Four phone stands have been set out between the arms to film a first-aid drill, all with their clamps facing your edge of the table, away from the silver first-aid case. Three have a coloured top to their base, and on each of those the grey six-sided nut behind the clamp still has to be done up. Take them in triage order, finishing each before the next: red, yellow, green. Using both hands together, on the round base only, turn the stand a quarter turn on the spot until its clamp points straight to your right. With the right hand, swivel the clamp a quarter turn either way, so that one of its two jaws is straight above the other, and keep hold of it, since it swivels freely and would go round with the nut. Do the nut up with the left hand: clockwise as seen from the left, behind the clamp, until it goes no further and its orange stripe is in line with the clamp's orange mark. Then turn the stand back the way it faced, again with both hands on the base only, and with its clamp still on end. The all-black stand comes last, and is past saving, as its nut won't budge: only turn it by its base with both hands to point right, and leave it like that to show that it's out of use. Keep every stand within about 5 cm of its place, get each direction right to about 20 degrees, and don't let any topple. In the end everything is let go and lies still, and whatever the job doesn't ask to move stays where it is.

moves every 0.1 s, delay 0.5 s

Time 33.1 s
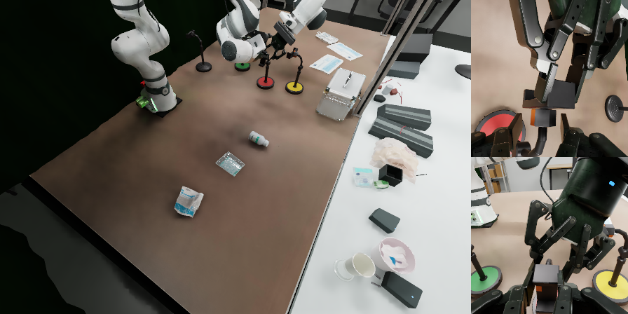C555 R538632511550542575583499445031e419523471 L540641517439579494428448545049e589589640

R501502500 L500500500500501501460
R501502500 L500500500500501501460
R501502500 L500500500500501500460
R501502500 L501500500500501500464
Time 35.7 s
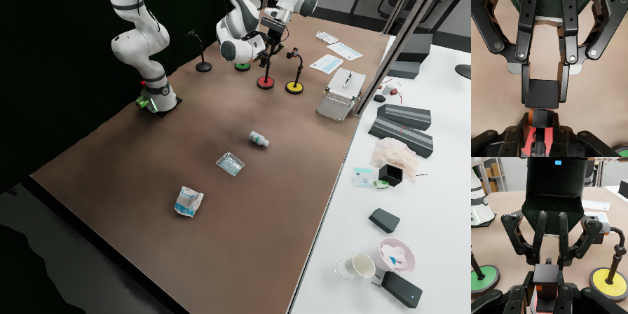C555 R538633510552543574583498444031e418523471 L541641514474593473418493556030e592579647

R502501507503498501490 L497497509476497470490
R502501507503498501490 L496498510476497471490
R502501507503498501490 L496498510477498471490e446456498
R502501507503498501490 L495498511479498474490e451466496
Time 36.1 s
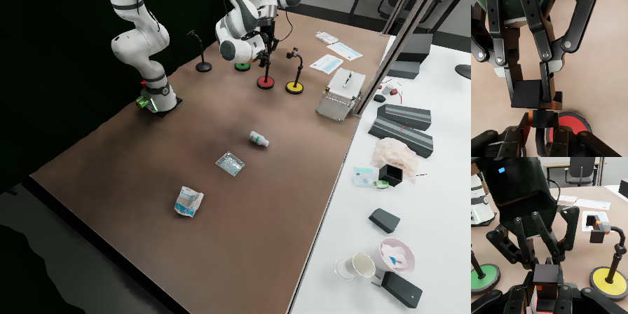C555 R538633510552543574583498444031e418523472 L542641514506588453423534554030e588565651

R502501507503498501490 L494499511481499478490
R502501507503498501490 L494500511485500484490
R502501507503498501490 L494500511488501488490
R503501506503498501490 L494501511492501494490
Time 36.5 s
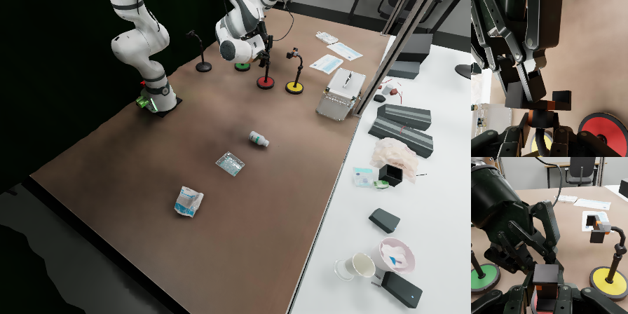C555 R538633510551543574583498444031e418523472 L543640513534568435441569542030e579554650

R503501506503498501490 L494502511494501498490
R503501506503498501490 L494502511496501500490
R503501506503498501490 L493502511497501501490
R503501506503498501490 L493502511497501502490
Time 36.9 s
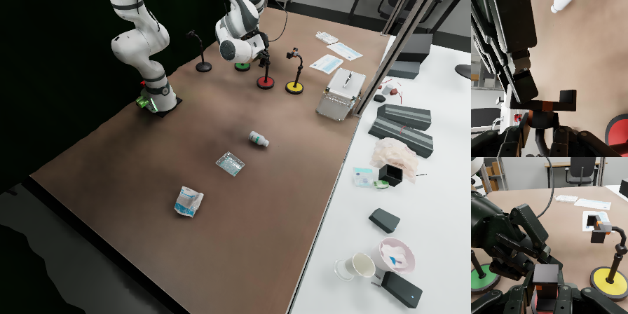C555 R537633510551543574583498444031e418523472 L543639513549547427460587528030e569549647

R503501506503498501490 L493502511497501502490
R503501505503499501490 L494502510497501502490
R504501504503499501490 L494502509
R504502502 L495502507
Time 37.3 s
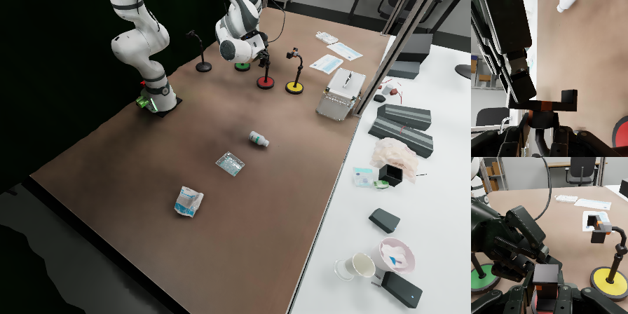C555 R537633510551543574583498444031e418523472 L543639513552542425464590525030e567549646

R505502500 L495503505
R505502499 L496503504
R505502498 L496503504
R505502498 L496503504501501502525
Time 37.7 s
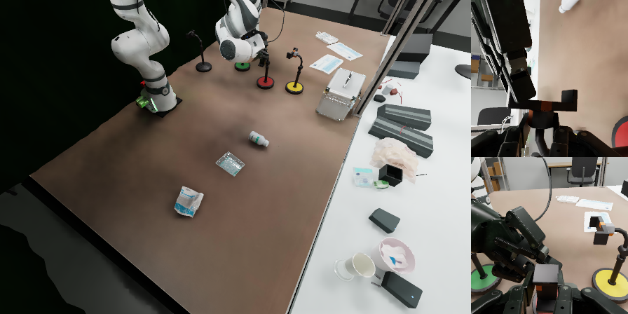C555 R537632511551543575583498445031e418523472 L543639514552540424464590523030e566548646

R505502498 L496503504501501502525
R505502498 L496503504501501502525
R505502499 L499505505501501502517
R504502501 L504509504502500502508
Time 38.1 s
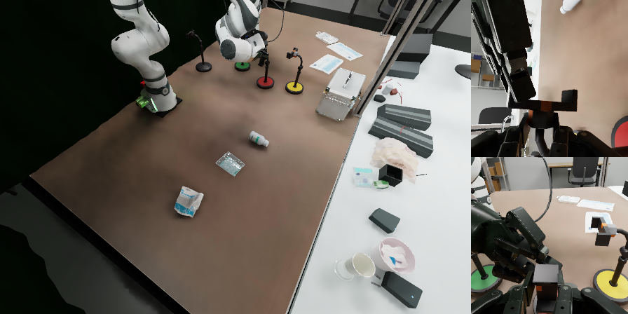C555 R537632512550543575584498445031e418523472 L542639515552539424464591522030e565547647

R504502501 L507510503
R504502502 L508509502
R504502502 L507507501
R504502502 L504506500
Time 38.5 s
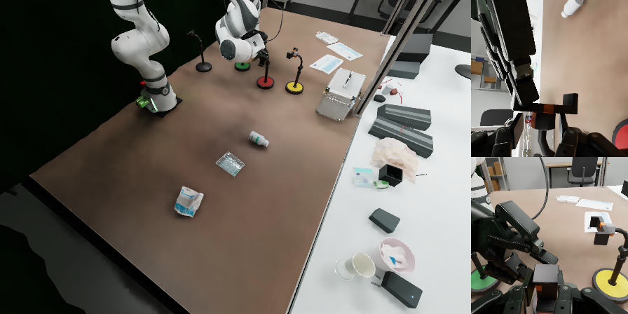C555 R537632511551543575583498445031e418523472 L540637515551538423465591522050e564546647

R503502503 L501504500
R503502503 L499503500
R503502503 L498503499
R503502503 L498503499
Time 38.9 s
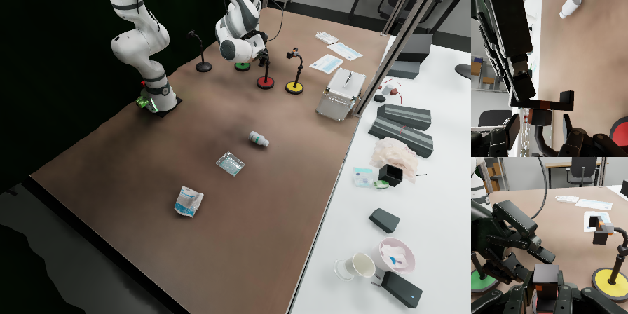C555 R537633511551543574583498444031e418523472 L541638516550539423464591522054e564546648

R503502503 L498502499
R503502503 L498501499505500507500
R503502503 L499500499509500514500
R503502503 L500498498516500524500
R503502503 L502496497521501532500
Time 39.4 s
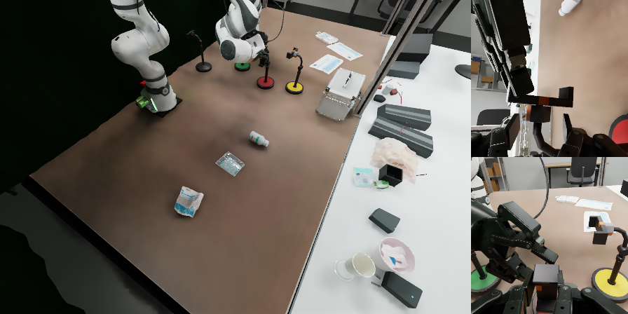C555 R537633511551543574583498444031e418523472 L542639516550540423463590523054e565546648

R503502503 L502497497525501538500
R503502503 L502498496525502541500
R503502503 L499500494525503542500
R503502503 L496503494525503543500e549551496
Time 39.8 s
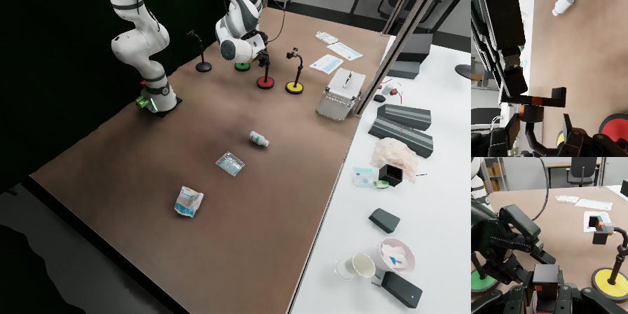C555 R537633511551543574583498444031e418523472 L540641517547548426455585527054e567546649

R503502503 L492505494525504545500e546560489
R503502503 L491505494525504545500
R503502503 L490505496526504544500
R503502503 L489504497526504545500
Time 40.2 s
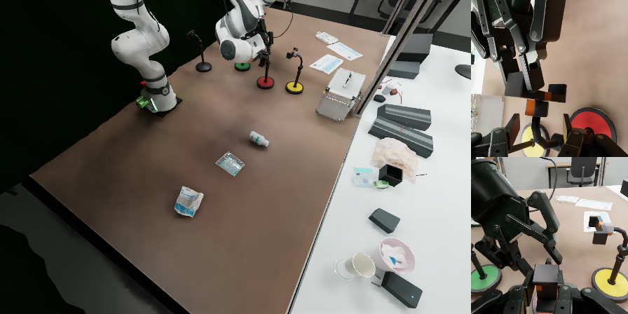C555 R537633511551543574583498444031e418523472 L542639518526578443428555543054e575548654

R503502503 L489502496524504541500
R503502503 L489502495521504537500
R503502503 L489501495516504529500
R503502503 L490499496513504522500
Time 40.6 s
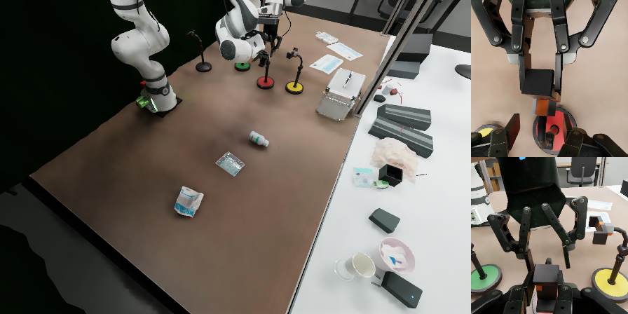C555 R537633511551543574583498444031e418523472 L542639517488593465414508550054e586560653

R503502503 L492496497508504514500
R503502503 L494494498505504508500
R503502503 L496492500503503504500
R503502503 L498492502502503502500
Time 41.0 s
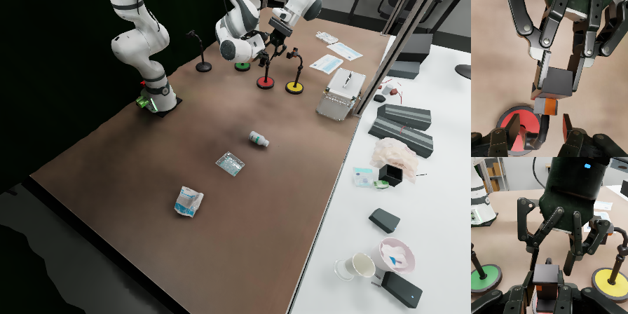C555 R537633511551543574583498444031e418523472 L542641518452587485420464547054e591576647

R503502503 L499493503501503501500
R503502503 L500494503501503500500
R503502503 L500496503
R503502503 L500498501
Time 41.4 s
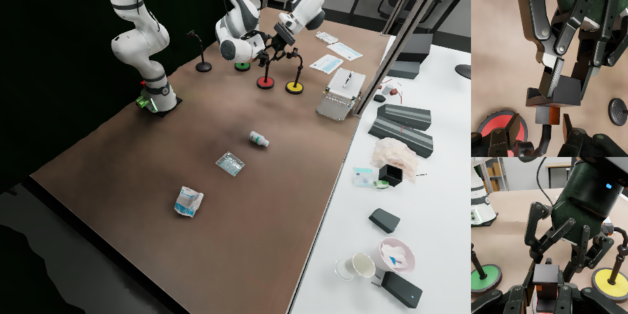C555 R537633511551543574583498444031e418523472 L540642516440579492426448544054e589584642

R503502503
R503502503
R503502503
R503502503
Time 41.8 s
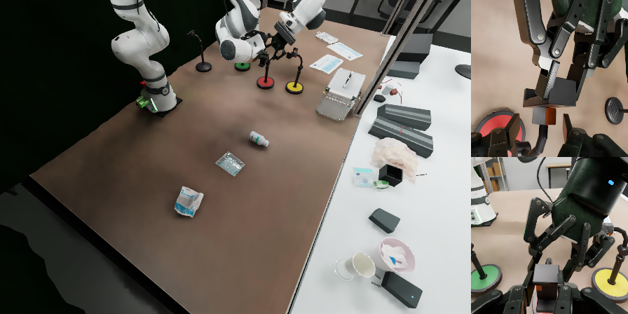C555 R537633511551543574583498444031e418523472 L540640516439579493428447545054e589584641

R503502503
R503502503
R503502503
R503502503 L500500501500500500460
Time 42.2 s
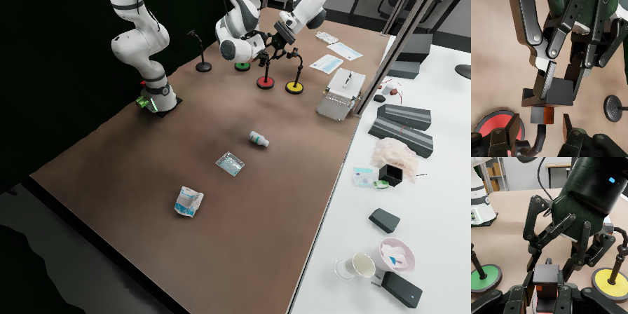C555 R537633511551543574583498444031e418523472 L539640517439579495428447545054e588584640

R503502503 L500500501500500500460
R503502503 L500500501500500500460
R503502503 L500500501500500500460
R503502503 L500500501500500500468
R503501503 L501501500500500500474
R503501503 L501501500500500500474
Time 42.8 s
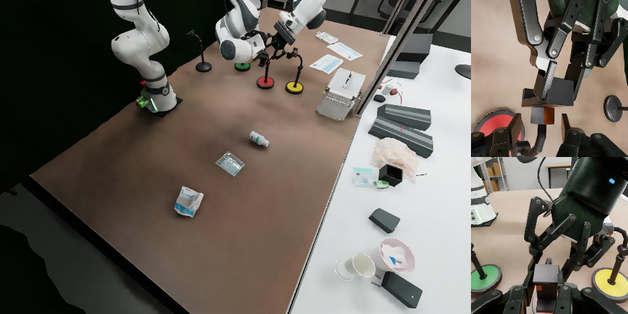C555 R537633511551543574583498444031e418523472 L539640517439579495428447545046e588585640

R503501503 L501501500500500500474
R503501503
R503501503
R503501503
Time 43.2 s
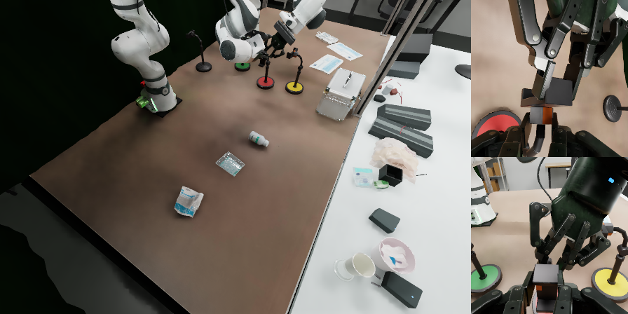C555 R537633511551543574583498444031e418523472 L539640517438579495428447545027e588584640

R503501503
R503501503
R503501503
R503501503 L501501500497500496490
R503501503 L501501500495500492490
R503501503 L501501500491500485490
R503501503 L502501500486500478490
R503501503 L502501500484499474490
R503501504 L501501501483499472490
R503501505 L501500502483498472490
R503501505 L501500502483497472490
R503501505 L500500503483497472490
R503501505 L500499503482496472490e482444519
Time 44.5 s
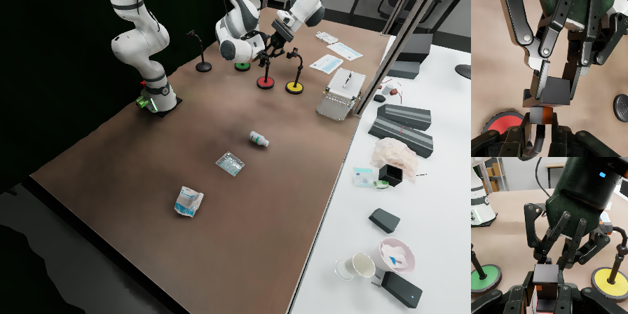C555 R537633510551543574583499444031e418523472 L540640516446584490424457550027e589582643

R503501506 L499499503482496472490e476442517
R503501506 L499499504482496472490
R502501506 L498499505482496473490
R503501506 L498498505482496474490
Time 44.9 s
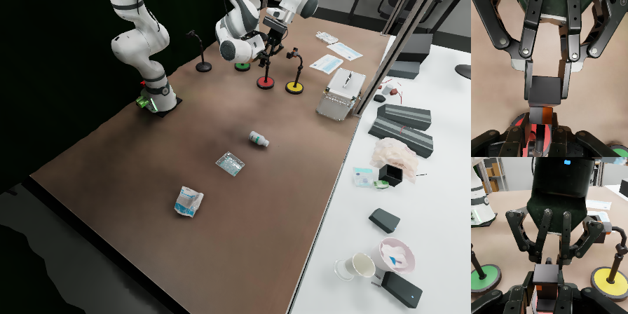C555 R537633510551543574583499444031e418523472 L540640515467591476419485556027e591573648

R502501506 L497498505482496474490
R502501506 L497498506482497475490
R503501506 L496498506482497475490
R503501506 L496498506482498476490
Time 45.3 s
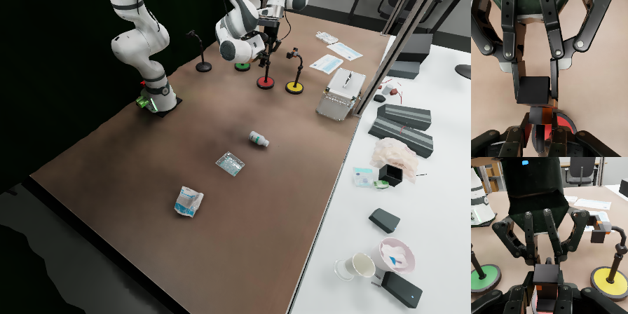C555 R537633510551543574583499444031e418523472 L541641515491592461419516556027e587562651

R502501506 L495498506482498477490
R503501506 L495498507482498478490
R503501506 L494499507483498478490
R503501506 L494499507482499478490
